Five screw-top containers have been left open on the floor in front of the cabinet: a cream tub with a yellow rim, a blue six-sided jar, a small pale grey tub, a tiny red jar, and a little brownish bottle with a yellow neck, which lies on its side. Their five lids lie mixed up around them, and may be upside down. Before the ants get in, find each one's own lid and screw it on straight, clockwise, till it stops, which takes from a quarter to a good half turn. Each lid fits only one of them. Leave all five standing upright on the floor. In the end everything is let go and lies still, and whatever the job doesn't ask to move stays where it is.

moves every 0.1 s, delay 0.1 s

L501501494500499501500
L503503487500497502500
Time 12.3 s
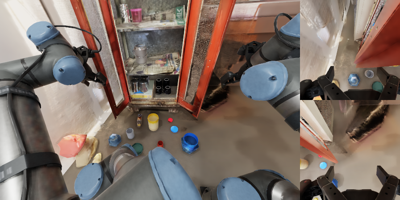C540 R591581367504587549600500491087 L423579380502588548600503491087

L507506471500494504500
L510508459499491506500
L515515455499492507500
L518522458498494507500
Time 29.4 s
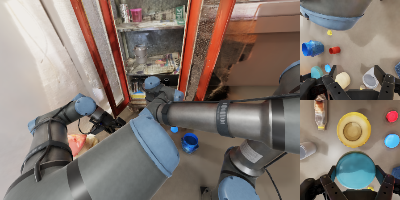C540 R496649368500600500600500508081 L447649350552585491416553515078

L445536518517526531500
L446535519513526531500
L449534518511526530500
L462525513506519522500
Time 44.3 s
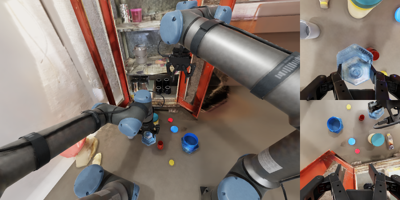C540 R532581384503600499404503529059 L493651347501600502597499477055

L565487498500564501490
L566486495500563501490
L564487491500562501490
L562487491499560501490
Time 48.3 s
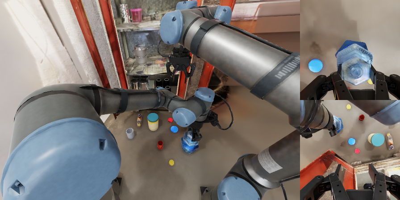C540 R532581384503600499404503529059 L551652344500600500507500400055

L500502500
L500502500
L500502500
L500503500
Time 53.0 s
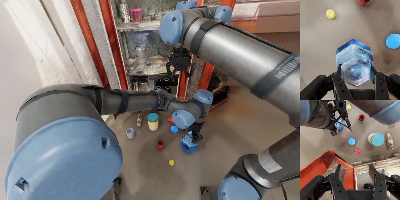C540 R532581384503600499404503529059 L551654344500600500484500599055

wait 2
L500499500500500500524
L500499500500500500524
L500499500500500500524
L500499500500500499518
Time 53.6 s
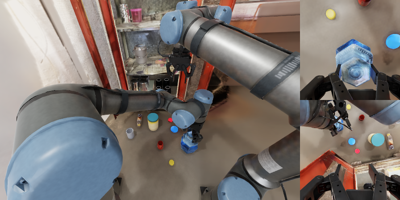C540 R532581384503600499404503529059 L551654344500600500484500599072

L500491500500500499506
L500482500
L491474510500490497500
L483471520499481494500
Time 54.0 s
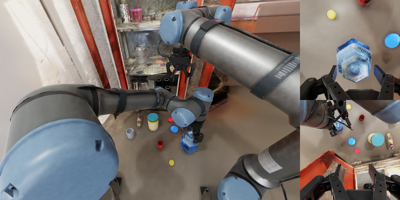C540 R532581384503600499404503529059 L551649345502600500483500598078

L468482536497462489500
L461494545496452487500
L461519548497442490500
L468534544499442495500
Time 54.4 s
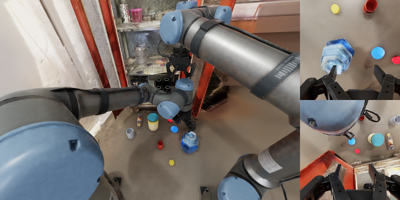C540 R532581384503600499404503529059 L539646360516599502434509575078

L477552538500442500500
L480558537500441501500
L493552535495446505500
L502541534489449507500
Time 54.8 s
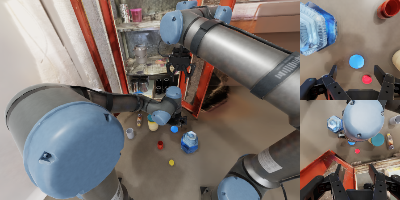C540 R532581384503600499404503529059 L532664373510599511401509512078

L509524527488464507500
L507517518491475506500
L503508508495490503500
L501504503498496502500
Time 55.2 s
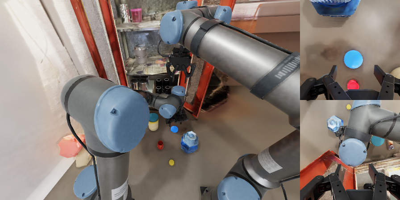C540 R532581384503600499404503529059 L534671381501600501403501475078

hold
hold
hold
hold
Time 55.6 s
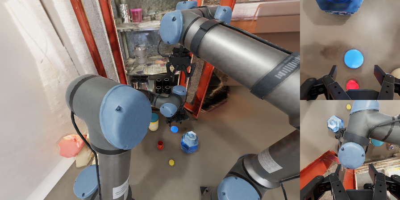C540 R532581384503600499404503529059 L534671381500600500403500475078

L500507499500499500500
L501513499499498500500
L501524499499497500500
L501530500499497500500
L499527500
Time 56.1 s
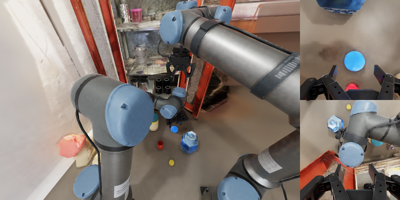C540 R532581384503600499404503529059 L535678381500600500404500473078

L499520500
L499511500
L500508500
L500504500500500500460
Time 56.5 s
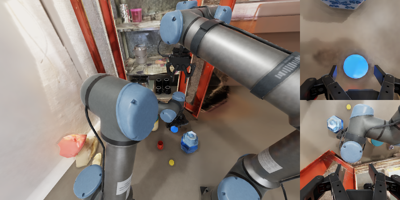C540 R532581384503600499404503529059 L535683381500600500404500472078

L499503500500501500460
L499501499500502500460
L499501499500502500460
L500501500500502500460
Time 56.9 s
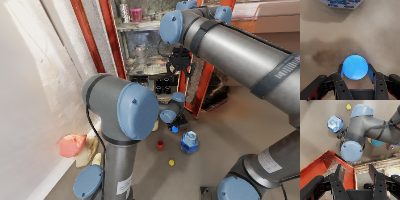C540 R532581384503600499404503529059 L534683380500600500404500474053

L500500500500502500460
L500491500500501500460
L500482500
L487472490500484501490
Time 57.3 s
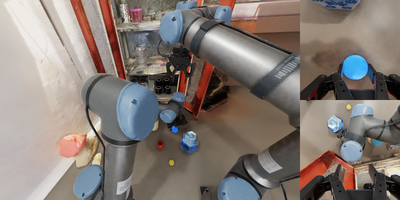C540 R532581384503600499404503529059 L534681380500600500403500474053

L475469478500469502490
L458471464500449504490
L453474460501442504490
L449477460502437504490
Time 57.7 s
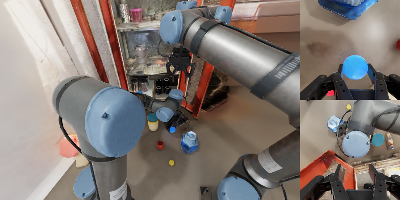C540 R532581384503600499404503529059 L523671370497600499429497430053

L449477463503438503490
L448480473503438501490
L446483480504438499490
L445487490505438498490
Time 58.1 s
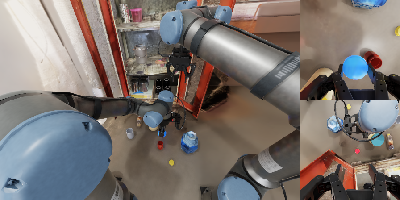C540 R532581384503600499404503529059 L504664359495600499500499400053

L445489494505438497490
L444492497504438497490
L443494497502438496490
L441496496500437497490
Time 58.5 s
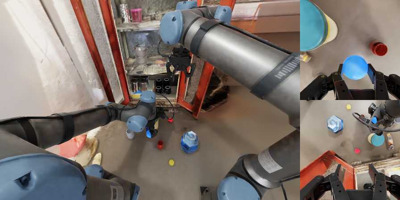C540 R532581384503600499404503529059 L484661357498600502570503429053

L441497496500437498490
L442497496499439499490
L444497496499442499490
L457498497499456499490
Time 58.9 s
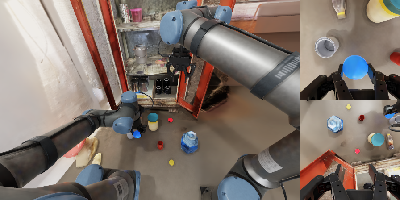C540 R532581384503600499404503529059 L463659355500600500600500498053

L471499497499469499490
L488500498500487500490
L495500499500494500490
hold
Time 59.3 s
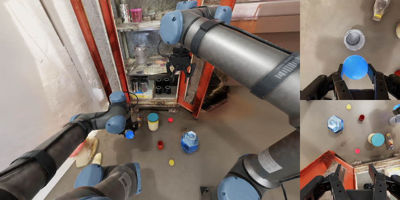C540 R532581384503600499404503529059 L456659354500600500597500525053

hold
hold
L499501503
L498502507
L496505517
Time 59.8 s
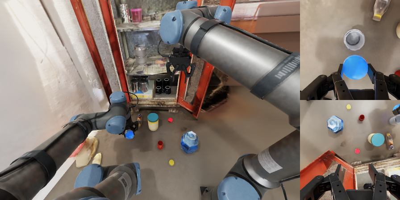C540 R532581384503600499404503529059 L456659355500600500597500525053

L494506525
L493509531
L492509532
L495510522
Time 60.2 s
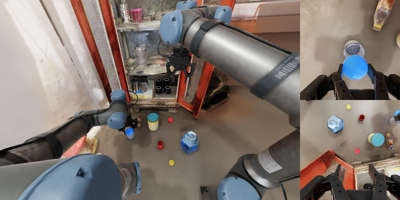C540 R532581384503600499404503529059 L454662365500600500597500525053

L497510512
L499508502
L499506500
L500503499
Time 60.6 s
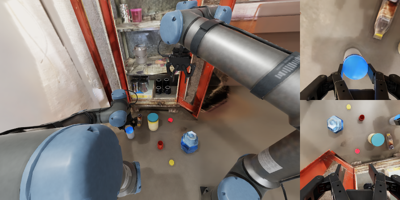C540 R532581384503600499404503529059 L453665367500600500597500525053

hold
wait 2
L500501500
L500502500
L500502500
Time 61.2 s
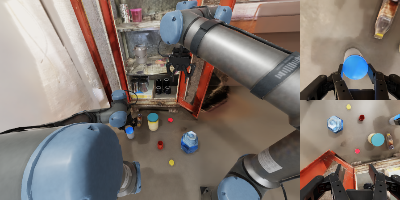C540 R532581384503600499404503529059 L453666367500600500597500525053

L500502500
L500502500
L500502500
L500502500
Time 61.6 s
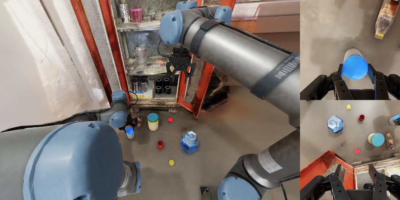C540 R532581384503600499404503529059 L453666367500600500597500525053

L500502500
L500502500
L500500500
hold
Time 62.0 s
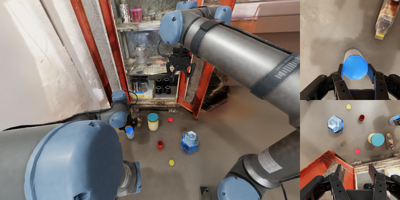C540 R532581384503600499404503529059 L453667368500600500597500525053

L500499499
L500498500
L499497500
L499498501
L499498501
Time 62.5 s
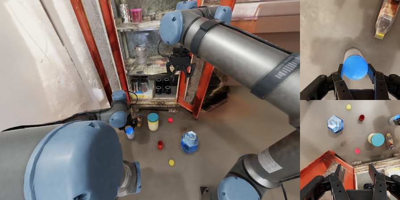C540 R532581384503600499404503529059 L453666367500600500597500525053

L500499501501516500490
L500499501501533500490
L500499501501546500490
L500499500500546500490
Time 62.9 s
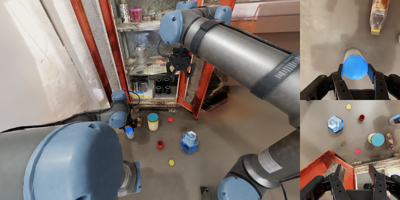C540 R532581384503600499404503529059 L452666367500600500600500494053

L500500500500529500490
L500500500500513500490
L500501501
hold
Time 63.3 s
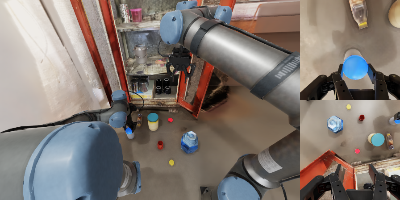C540 R532581384503600499404503529059 L452666368500600500595500469053

L500502500
hold
L500502500
hold
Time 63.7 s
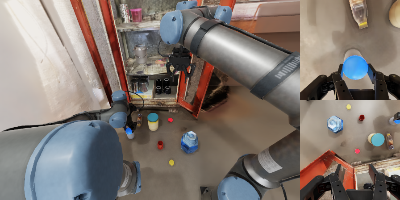C540 R532581384503600499404503529059 L452667368500600500595500469053

L500502500
hold
L500502500
hold
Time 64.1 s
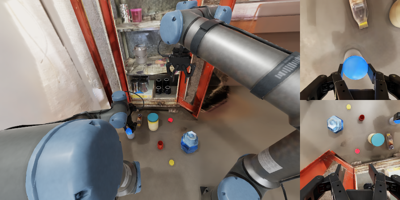C540 R532581384503600499404503529059 L452667368500600500595500469053

L500502501
hold
L500502500
L500500500
